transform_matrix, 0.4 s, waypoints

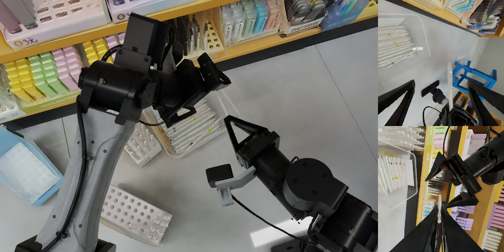R 289 -129 281, 92 30 -24, 19 17 97, 8. L 364 -108 261, -1 -72 -70, 9 -70 71, 98. Camera 150 -3 792, 30 -10 -95, -30 -95 0
right matrix: -0.330 0.194 0.924 0.289 0.938 0.175 0.298 -0.129 -0.104 0.965 -0.239 0.281; gripper: 0.008
left matrix: 0.996 0.094 -0.010 0.364 0.059 -0.697 -0.715 -0.108 -0.074 0.711 -0.699 0.261; gripper: 0.098

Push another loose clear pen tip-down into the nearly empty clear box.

right matrix: -0.576 0.516 0.634 0.268 0.811 0.265 0.521 -0.027 0.101 0.815 -0.571 0.302; gripper: 0.000
left matrix: 0.919 0.395 0.009 0.369 0.347 -0.796 -0.497 0.026 -0.189 0.459 -0.868 0.230
